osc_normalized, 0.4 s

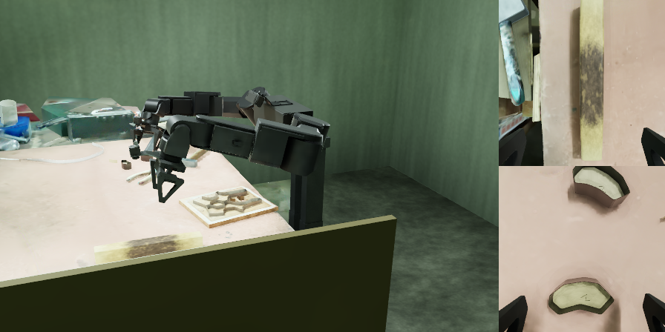R 535 -354 50, 34 33 -88, 70 -72 0, 89. L 638 422 183, 34 -2 -94, -5 -100 0, 89. Base. Camera 881 1685 714, -34 -88 -34, -93 36 0

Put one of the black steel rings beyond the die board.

[0.011, 0.012, -0.121, -0.007, -0.008, 0.010, -0.76, 0.000, 0.000, 0.000, 0.000, 0.000, 0.000, -0.80, 0.000, 0.000, 0.000]
